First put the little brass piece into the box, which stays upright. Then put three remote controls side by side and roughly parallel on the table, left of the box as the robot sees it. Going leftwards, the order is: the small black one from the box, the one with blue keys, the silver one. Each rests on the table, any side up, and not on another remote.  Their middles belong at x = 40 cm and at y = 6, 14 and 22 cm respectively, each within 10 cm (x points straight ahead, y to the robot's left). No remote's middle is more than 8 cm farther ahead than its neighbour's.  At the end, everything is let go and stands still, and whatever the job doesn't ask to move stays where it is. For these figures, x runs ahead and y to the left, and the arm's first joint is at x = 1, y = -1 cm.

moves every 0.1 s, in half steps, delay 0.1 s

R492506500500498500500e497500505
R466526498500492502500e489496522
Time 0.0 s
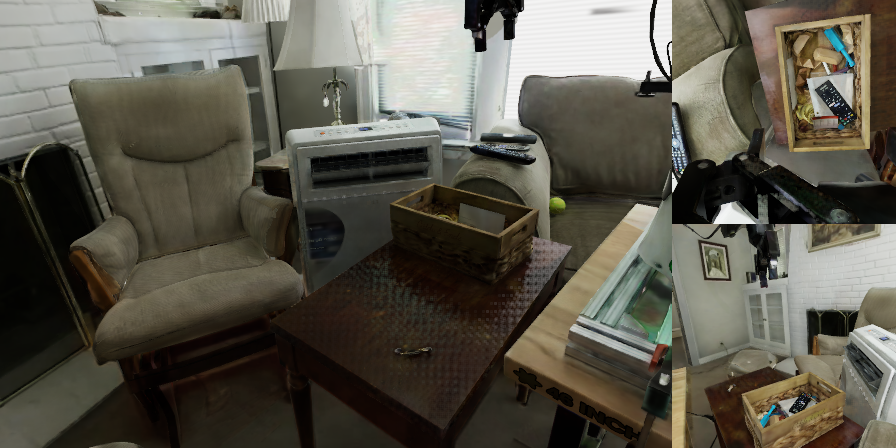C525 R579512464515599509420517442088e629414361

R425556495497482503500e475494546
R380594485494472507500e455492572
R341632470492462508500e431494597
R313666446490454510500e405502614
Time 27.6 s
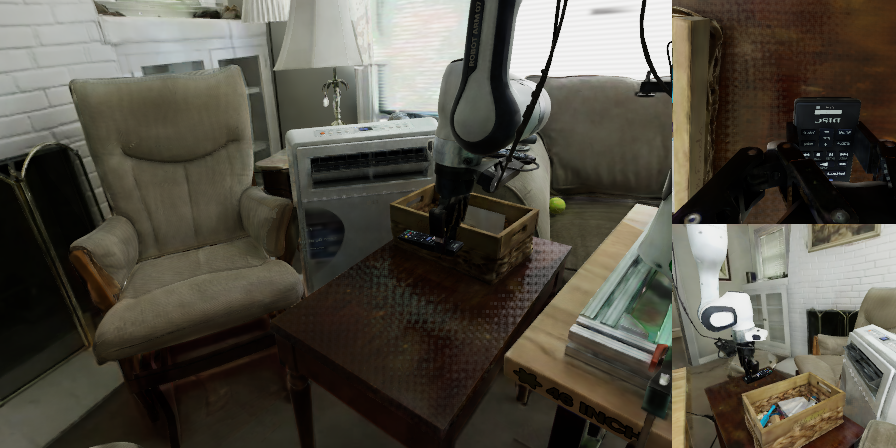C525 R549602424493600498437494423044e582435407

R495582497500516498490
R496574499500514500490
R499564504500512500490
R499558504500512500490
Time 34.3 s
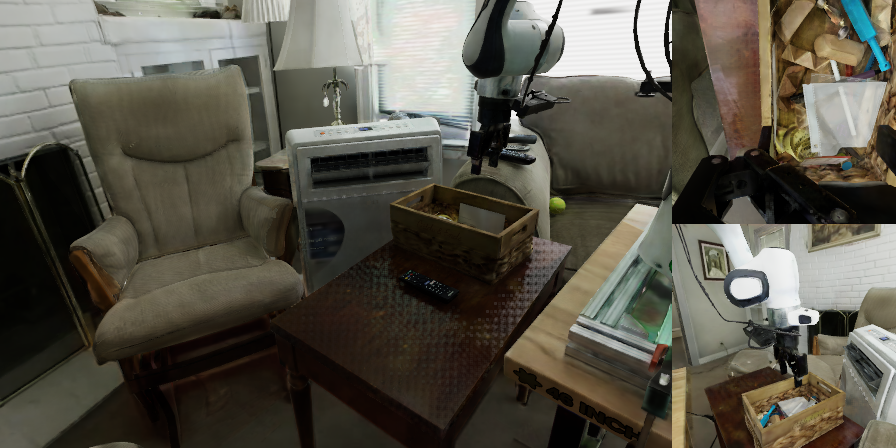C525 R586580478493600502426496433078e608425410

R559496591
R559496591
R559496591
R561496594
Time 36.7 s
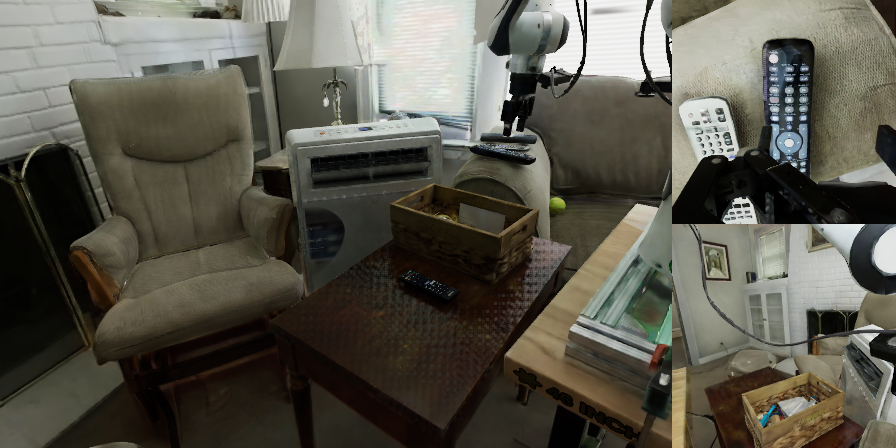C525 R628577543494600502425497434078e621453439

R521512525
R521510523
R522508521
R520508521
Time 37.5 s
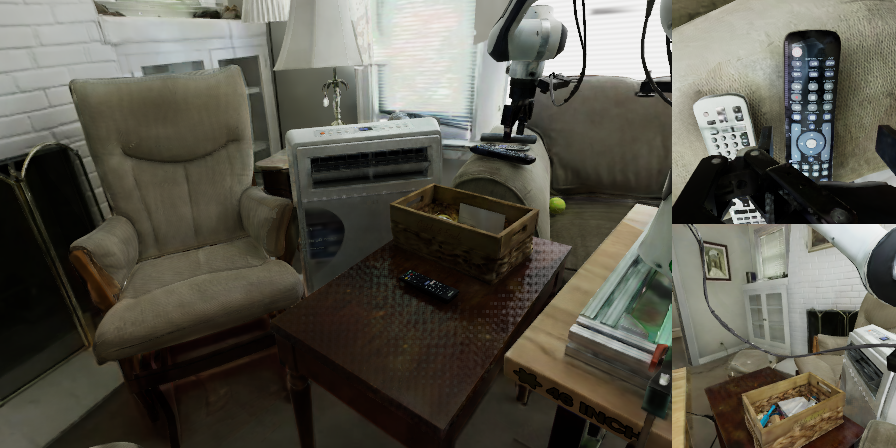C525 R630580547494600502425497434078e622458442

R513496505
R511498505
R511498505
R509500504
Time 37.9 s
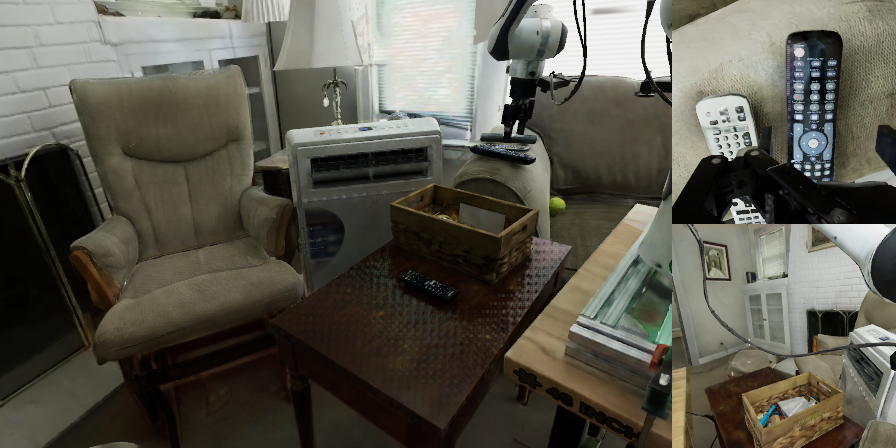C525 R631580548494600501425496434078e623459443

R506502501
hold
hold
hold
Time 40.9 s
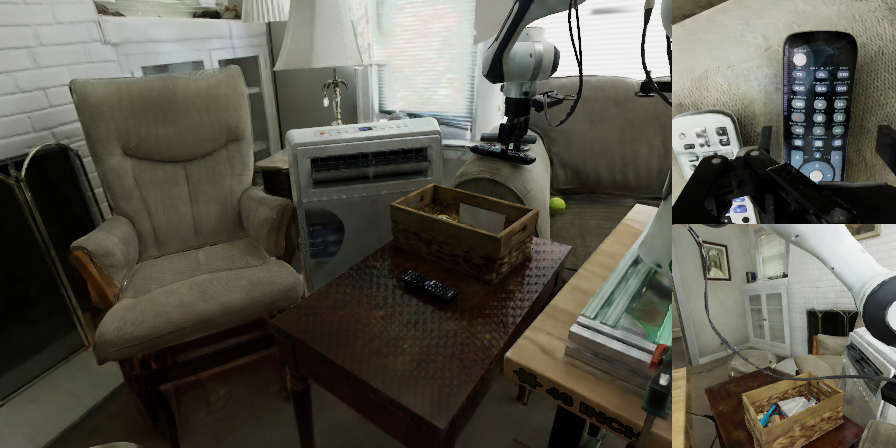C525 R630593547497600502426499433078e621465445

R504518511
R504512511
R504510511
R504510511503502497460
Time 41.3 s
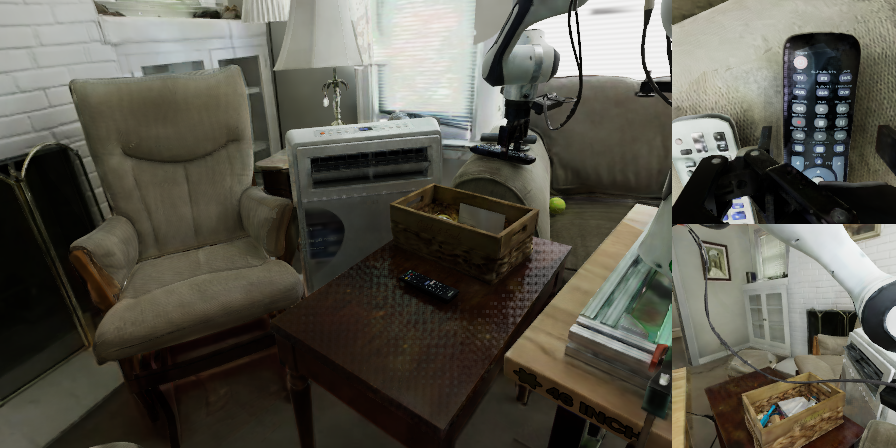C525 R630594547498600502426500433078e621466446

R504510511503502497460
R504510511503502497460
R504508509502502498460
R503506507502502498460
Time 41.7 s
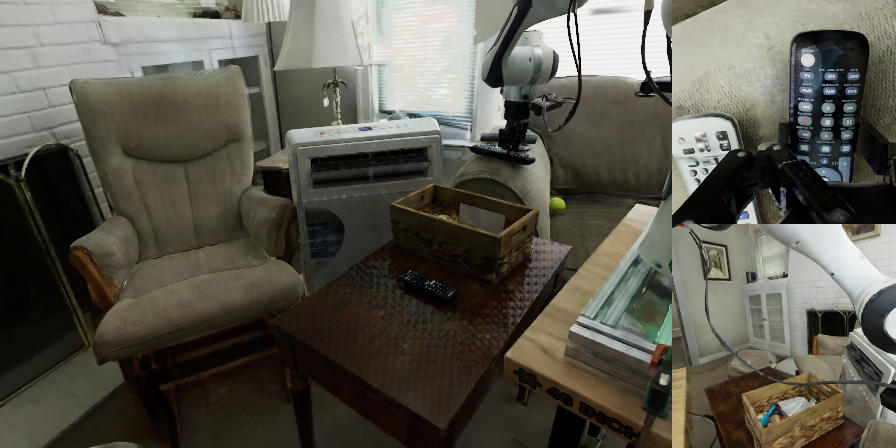C525 R630595547498600504425501434053e621466446

R502504502500500500460
R502504502500500500460
R502504500500500500460
hold
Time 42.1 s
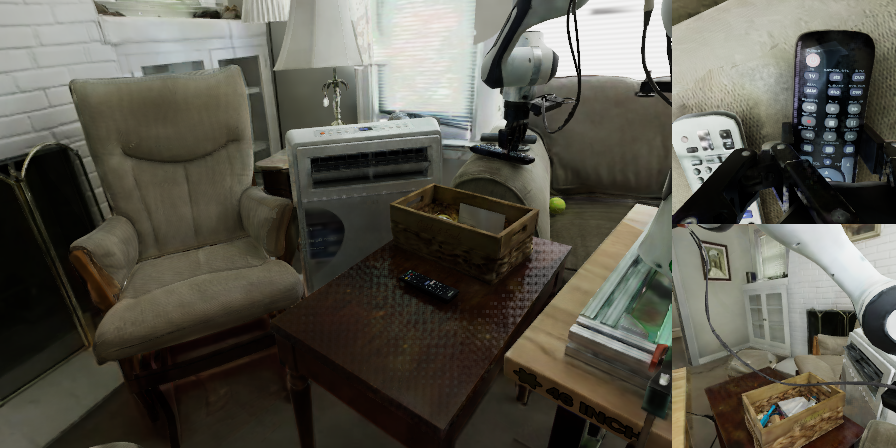C525 R630595548499600504425502434050e620467446

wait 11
R500482500
R500462500
R490428479
R479394458
R463398428
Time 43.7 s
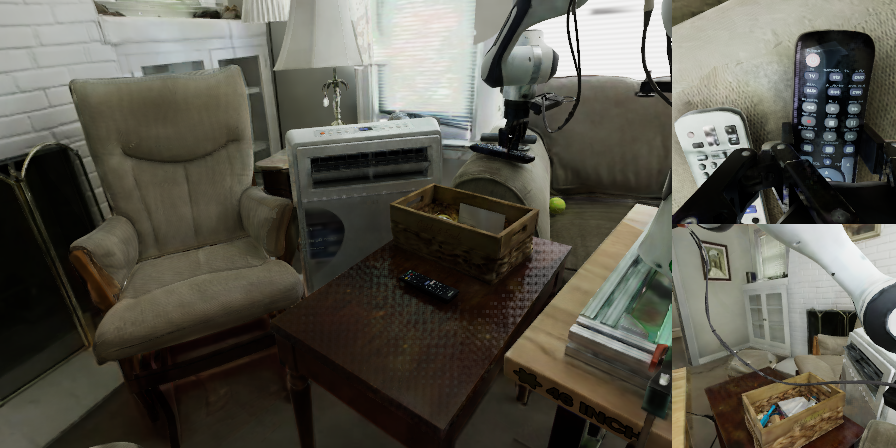C525 R630593549499600505425503434050e620465445

R453412399496498501490
R449434380
R451456374
R453466372
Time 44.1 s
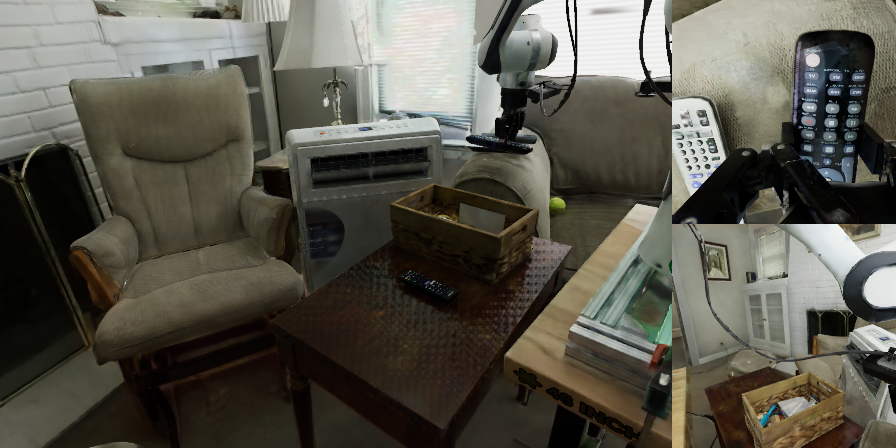C525 R623585540499600504425502434050e616454440

R453472372
R453472374498498500490
R452470376
R451468380
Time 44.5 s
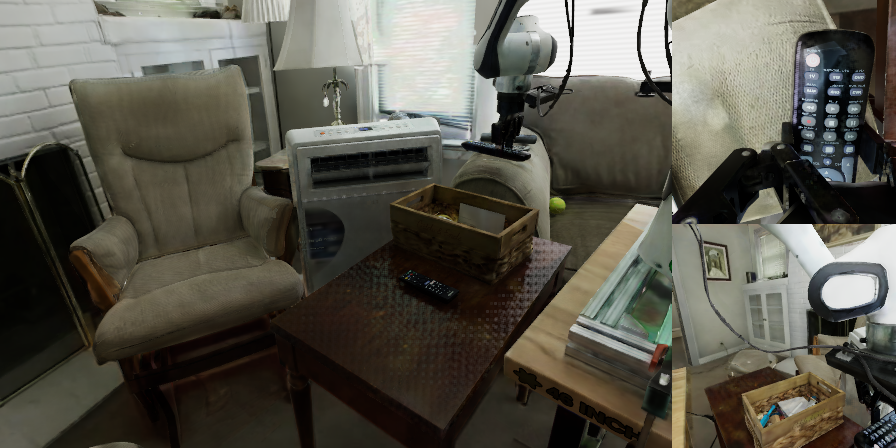C525 R615586526499600503426502433050e613446434

R449466382
R448466384498498500490
R450466384
R450468386
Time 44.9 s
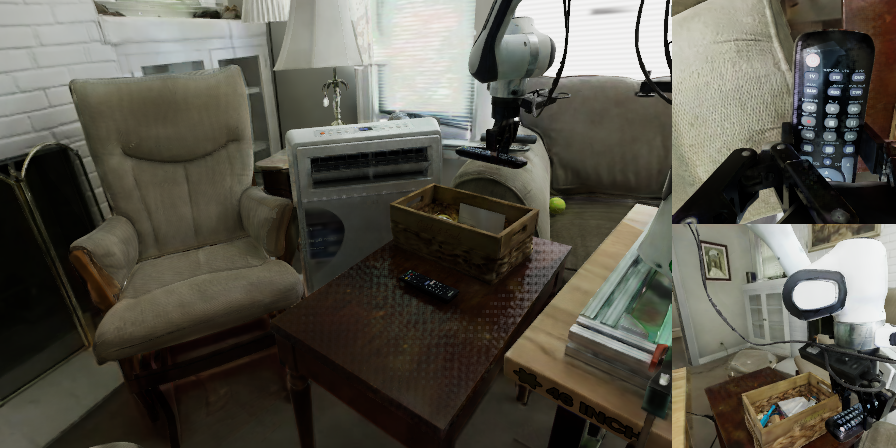C525 R607587513500600502426501433050e609440429

R449468388
R449468388
R449468390
R449468390500498498490
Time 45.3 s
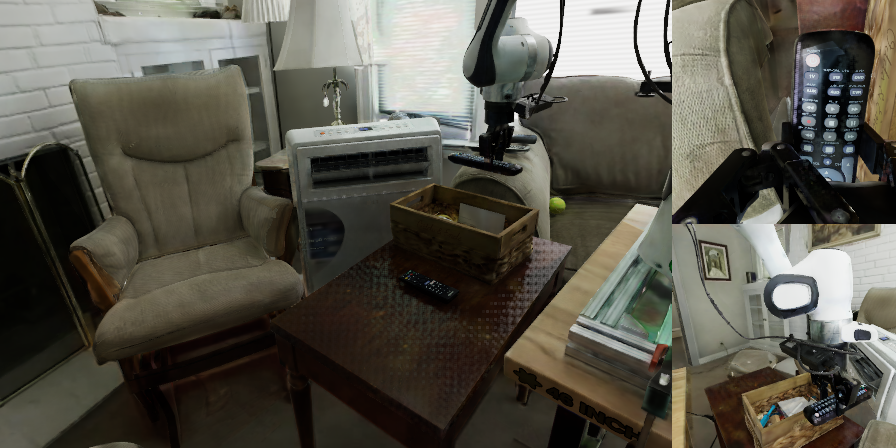C525 R599587502500600502426501433050e606436424

R449468392
R448470394
R446470394
R450470394
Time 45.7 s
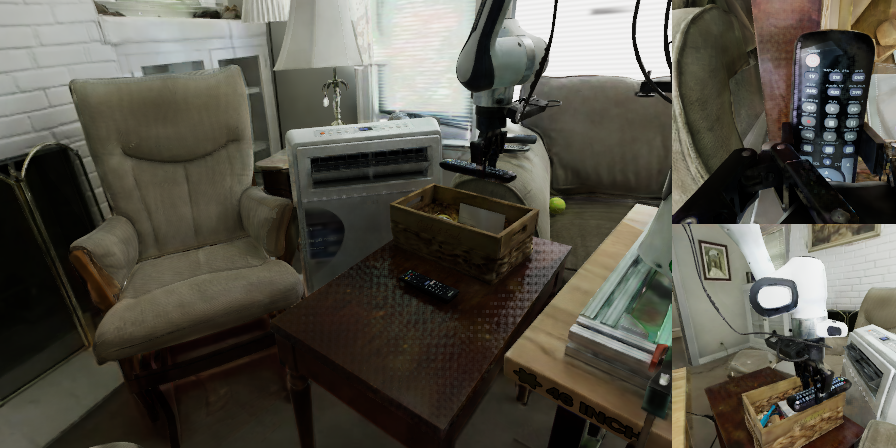C525 R590587490501600501427502432050e603433419

R450470396
R452470397
R451470399500498502490
R451472399
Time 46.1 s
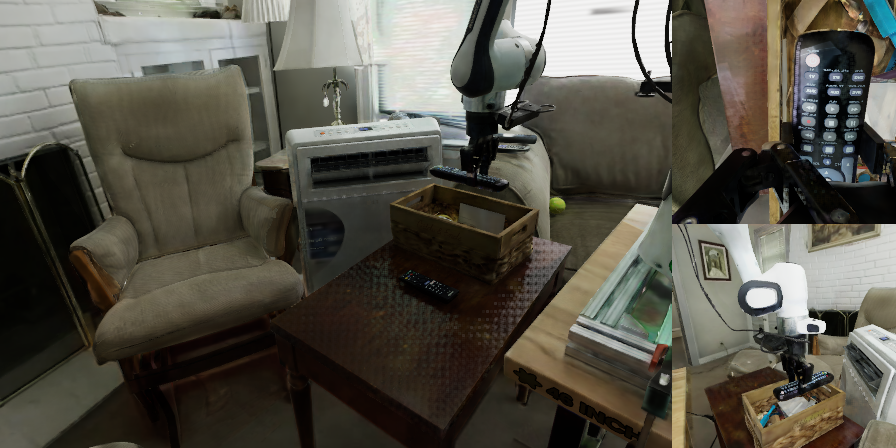C525 R580587476502600501427502432050e599430413

R451472399
R451472399
R449472398500498500490
R451472399
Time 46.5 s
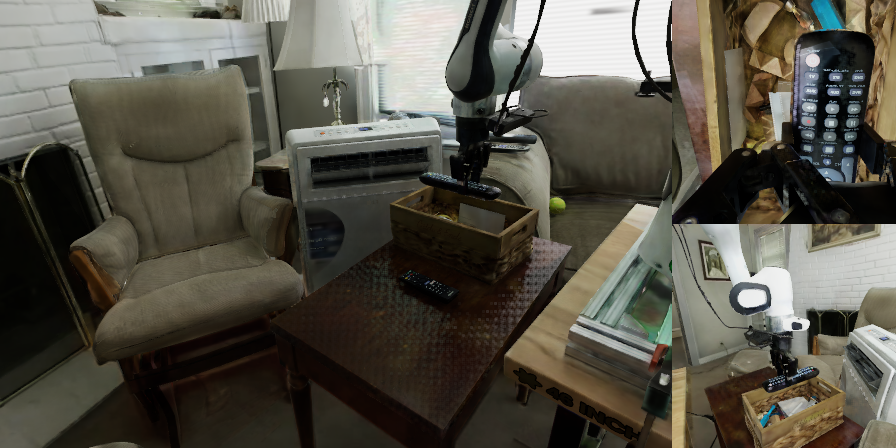C525 R570588464502600500427502432050e595428408

R451474401
R454474404
R456476404
R456476404500498502490
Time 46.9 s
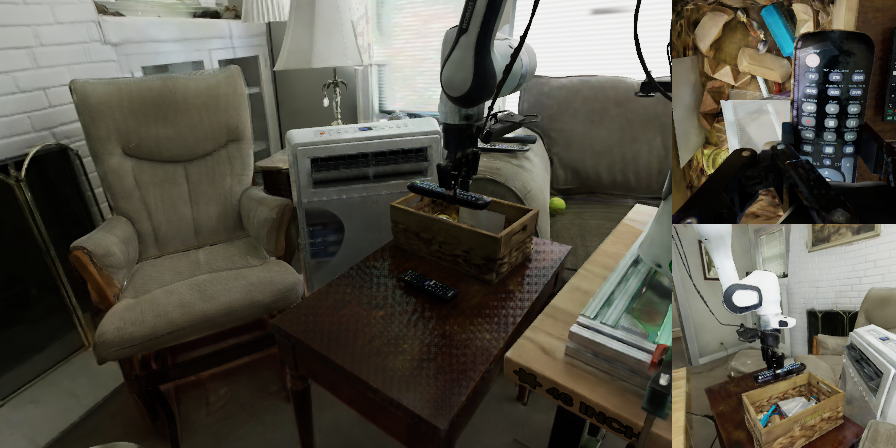C525 R561588452503600500427502431050e592427403

R456478404
R456480406
R456482406
R456488406
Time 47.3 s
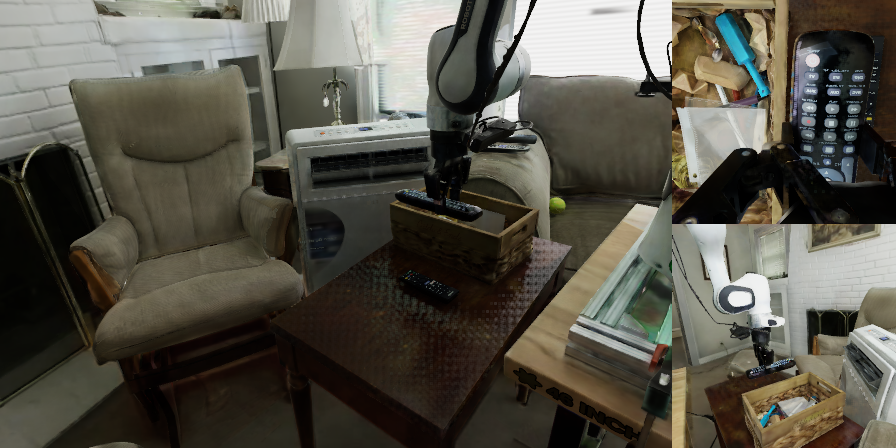C525 R552588440503600500428502431050e588426398

R456494406500498502490
R456500406
R459514411
R460526415498498500490
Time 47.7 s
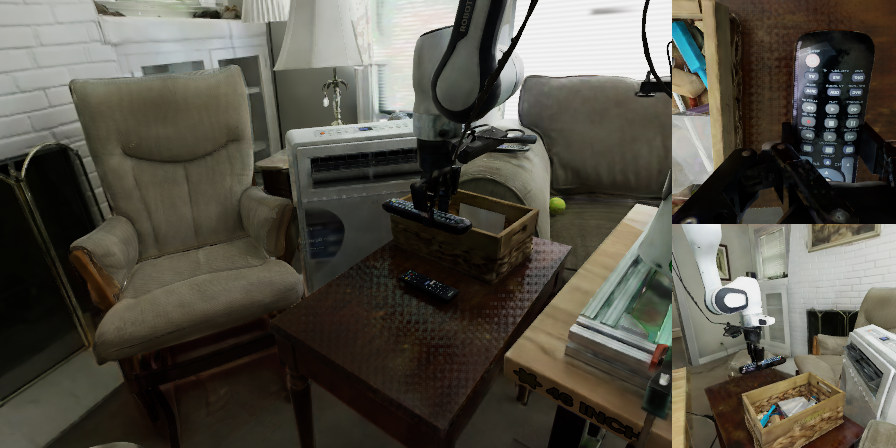C525 R543589428503600500428502430050e584427394

R463536420
R465550429
R463560438
R464568443498498500490
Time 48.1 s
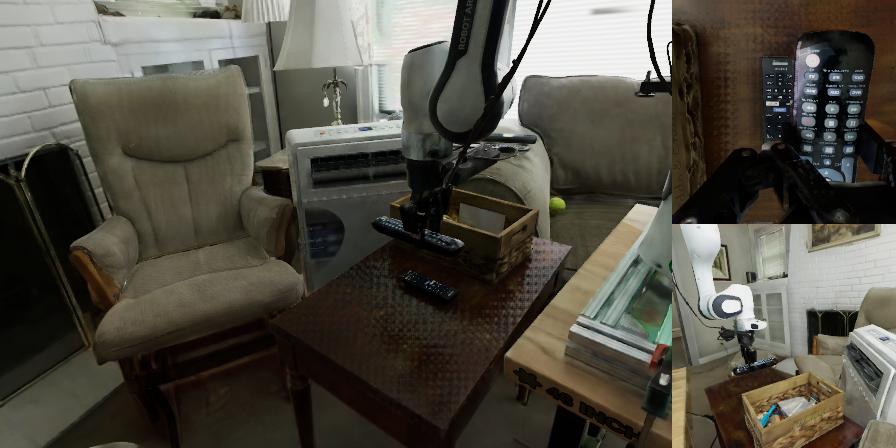C525 R537596418503600500429502429050e576431392

R470578452
R476584462
R480586469
R486562478
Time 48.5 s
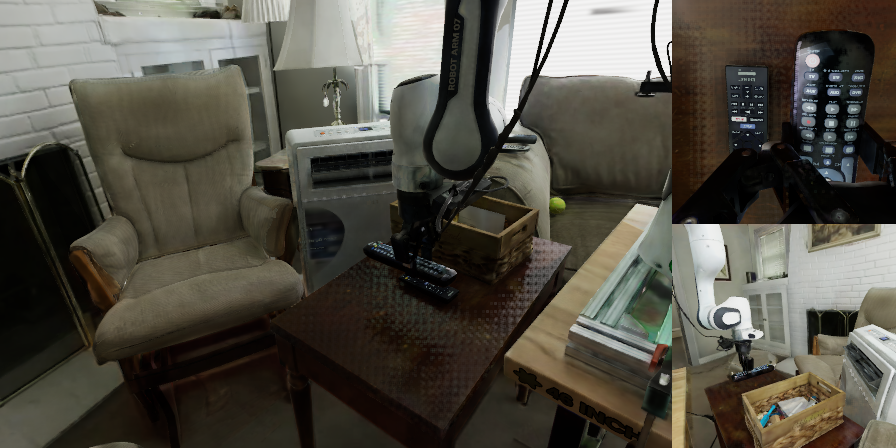C525 R533608412504600500430502428050e566440393

R491556484
R494548488
R496542491
R496536489
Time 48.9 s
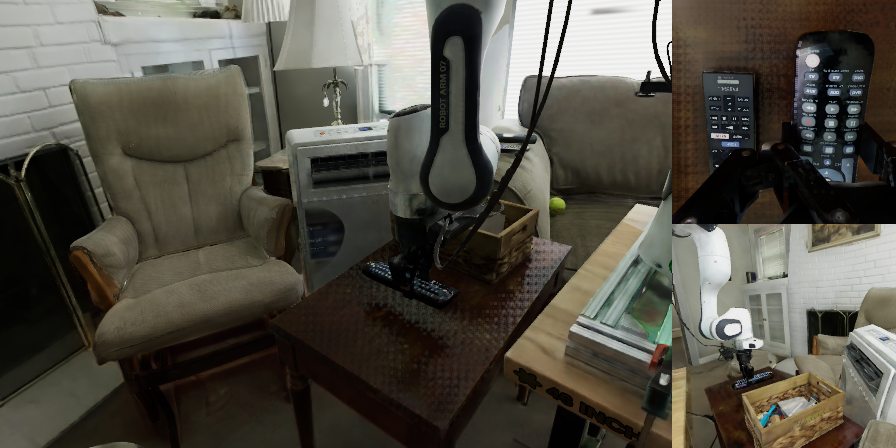C525 R532618411504600500430503428050e559449395

R496530489
R496522489
R498516491
R498508491
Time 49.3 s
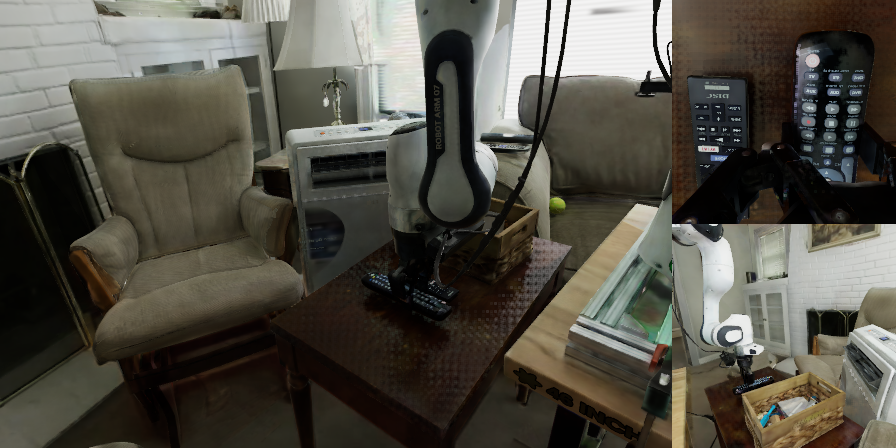C525 R532624410504600500430503428050e556455396

R498504491
R498502491
R500500490
R500502490
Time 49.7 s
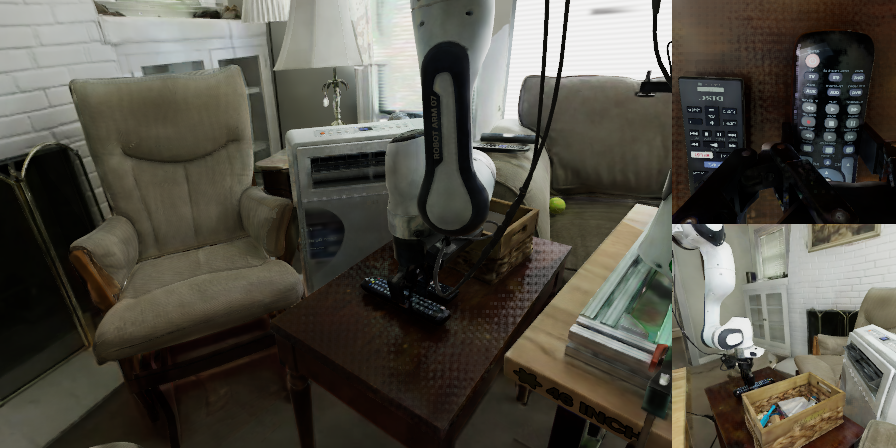C525 R531627411504600500430503428050e554457397

R500498490
R502494490
R502492490
R502492490
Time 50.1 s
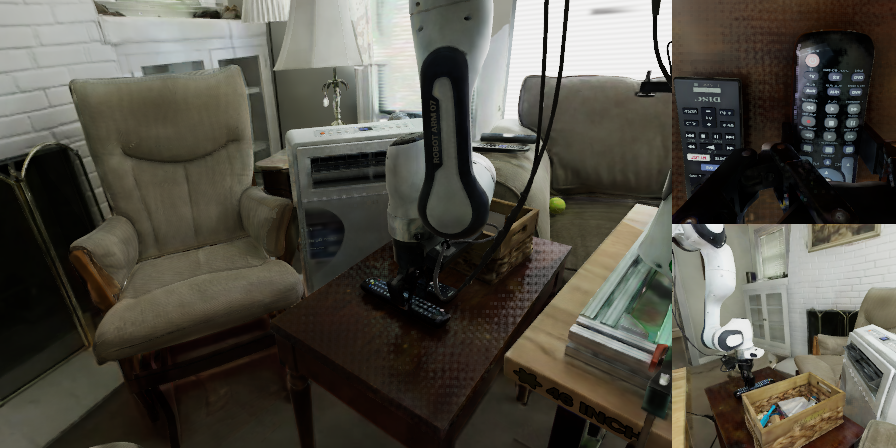C525 R531627411504600501430503428050e554458397

R502492490
R502492490
R504492491
R504492493
R505492495
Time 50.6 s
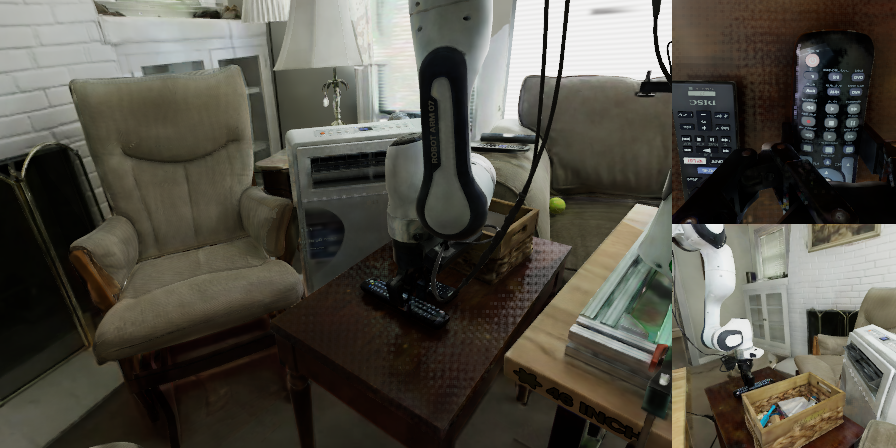C525 R531627410503600500429502430050e554458397

R507492497
R507492497
R507492497
R505492497
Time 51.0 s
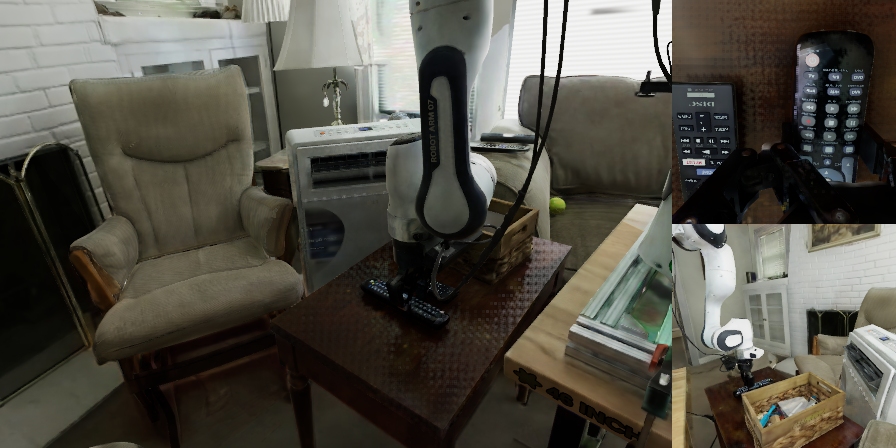C525 R531627410503600499429502429050e554458398

R504492499
R502492502
R499494504
R497494503
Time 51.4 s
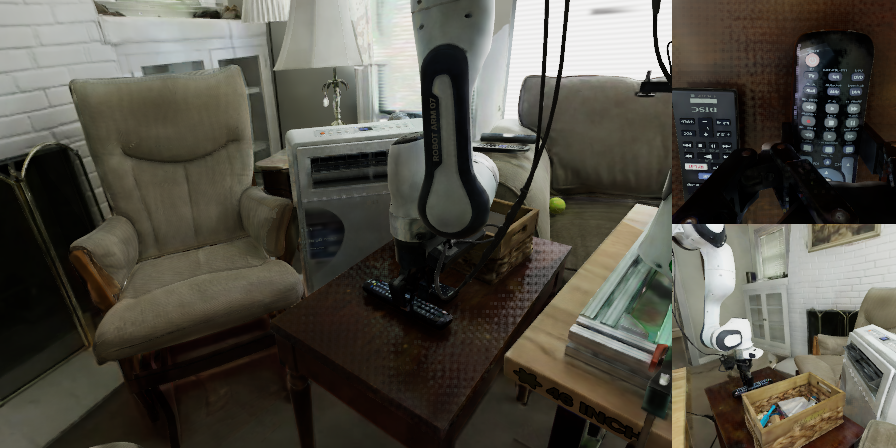C525 R532627409503600499430502429050e555458398

R499498504
hold
hold
hold
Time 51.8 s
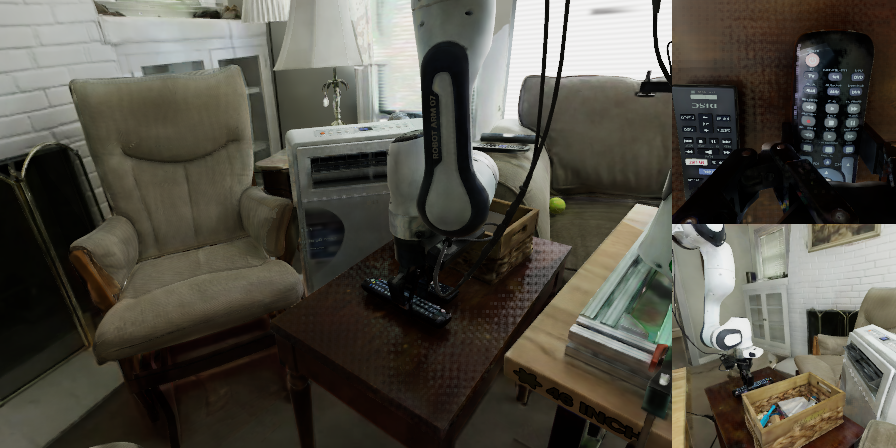C525 R531626409503600499430501429050e555457398

R502502502498500498519
R502502502498500498519
R500502502498500500519
R498502502500500500512
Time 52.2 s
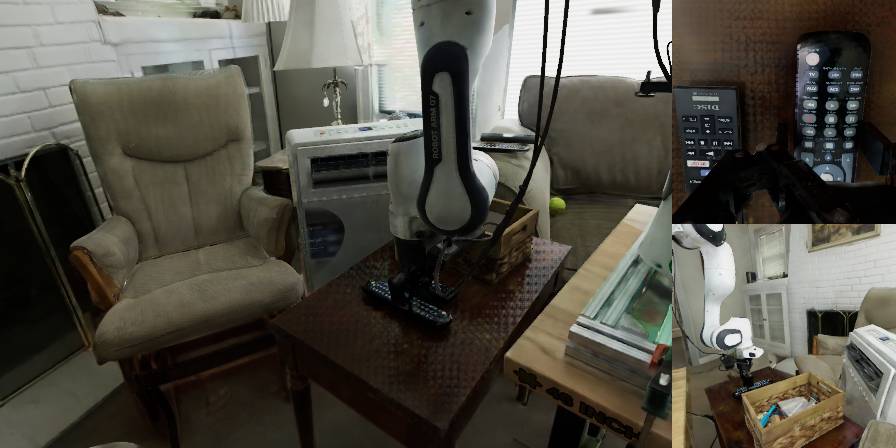C525 R532626409503600499429502429066e555457398

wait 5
R498502498
R498502500
R498502500
R498482500
R498462498
R500422500
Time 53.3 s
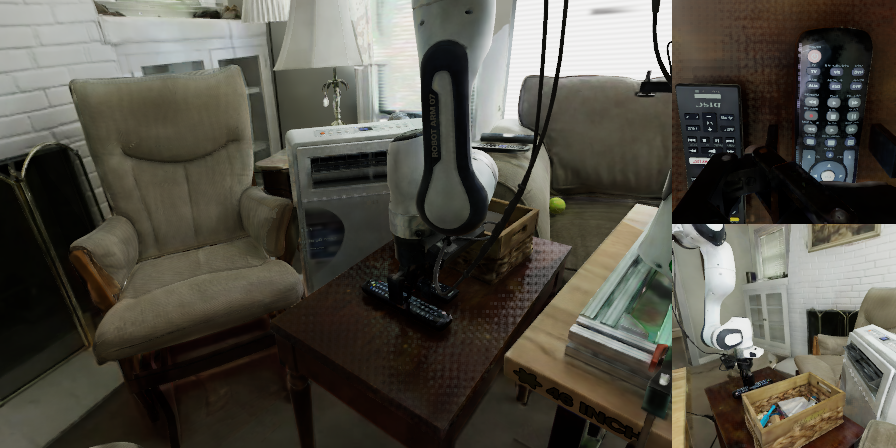C525 R531625410503600499429502429069e556455397

R505384503
R519356515502498500500
R533340526
R553344545504498501506
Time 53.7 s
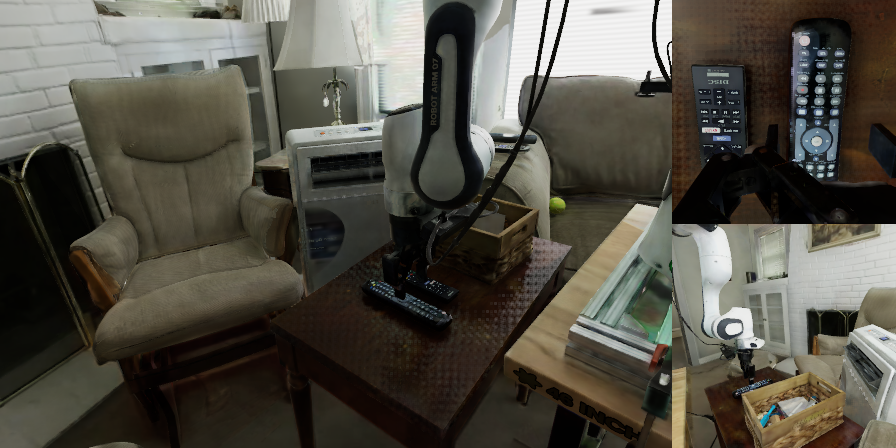C525 R530611412503600499429501429069e564444395

R569354559503498503506
R573384566
R575410566503496503500
R571432567
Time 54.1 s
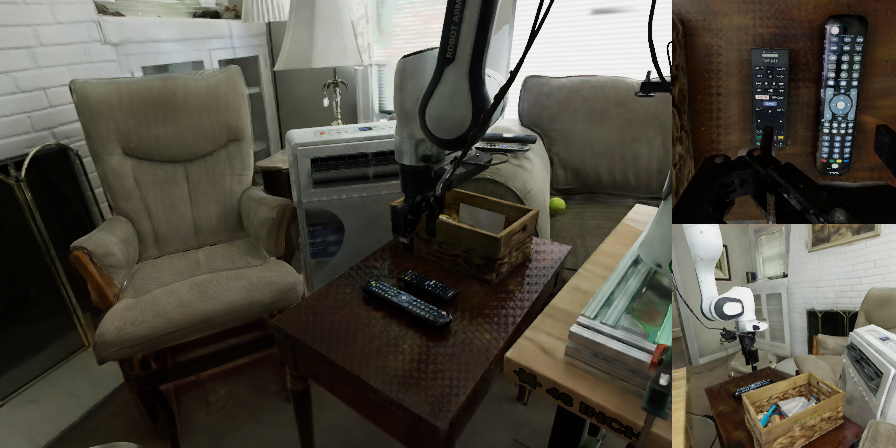C525 R536594421502600500430502429075e577431392

R569450569
R566460570
R565464574503498503500
R565470576
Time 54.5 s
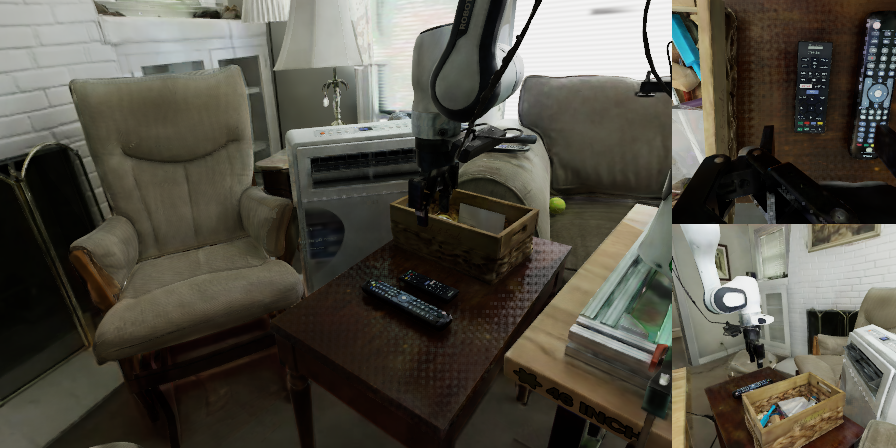C525 R545587432501600501430502429075e586425394

R565474576
R565478576
R562482578503496503500
R560484581
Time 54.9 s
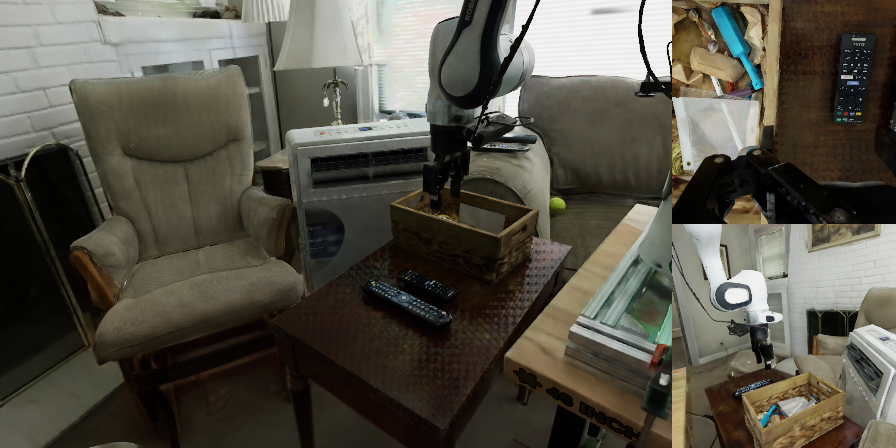C525 R554585443501600502430502428075e592424397

R557484585
R554486586
R554486588
R552488588503500503500
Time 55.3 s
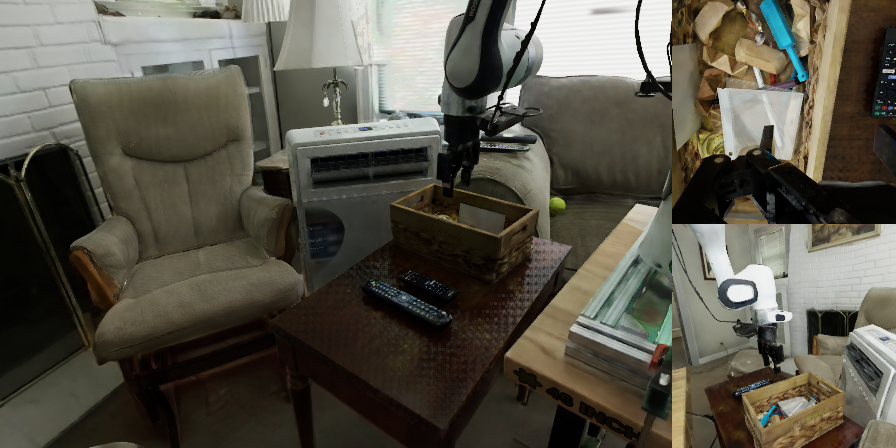C525 R564582457500600503431502427075e596424401

R552492588
R554496588
R554498586
R554502588502498502500
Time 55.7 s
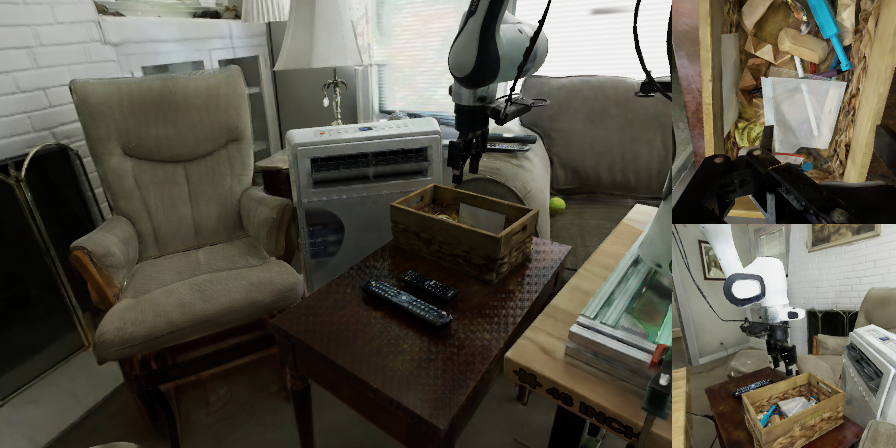C525 R572580469499600504431502427075e600424404

R552502590
R552504590
R549504591502500502500
R547506591
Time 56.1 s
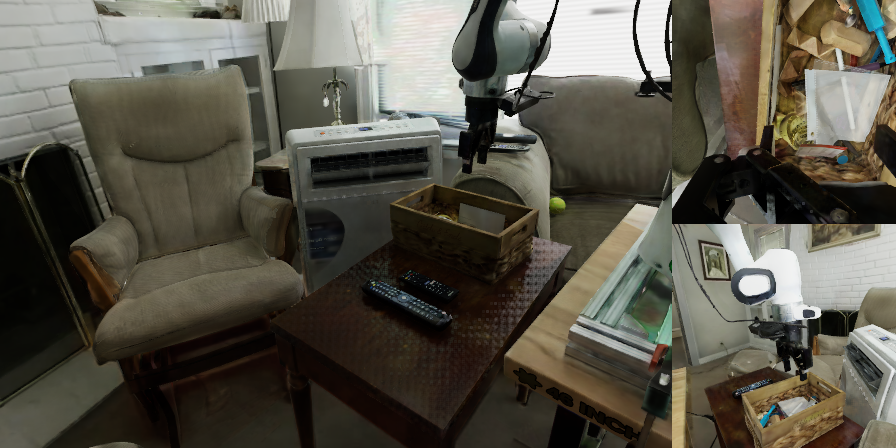C525 R580579479498600505432502427075e602425408

R547506591
R549506591502500502500
R549506591
R549508591503500503500
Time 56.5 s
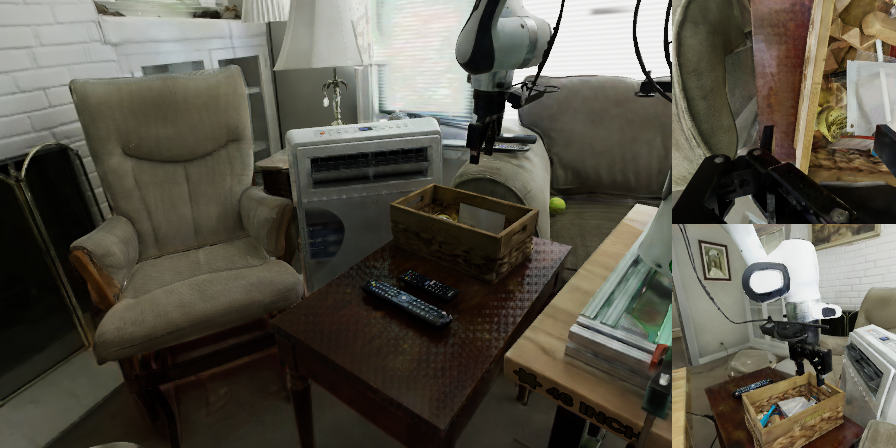C525 R588577492498600506432503427075e605428412

R549508593
R549508593
R549508593502498502500
R548508595
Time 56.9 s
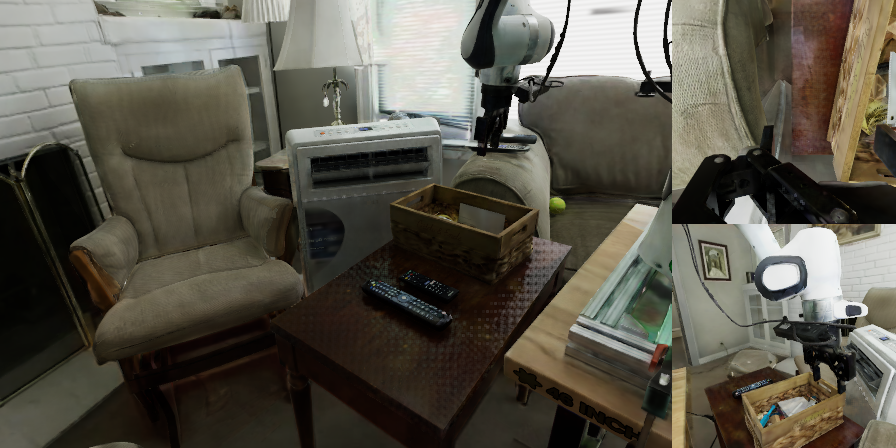C525 R597576505497600507432503426075e608431418

R550510595503500505500
R550510595
R550510595
R550510595
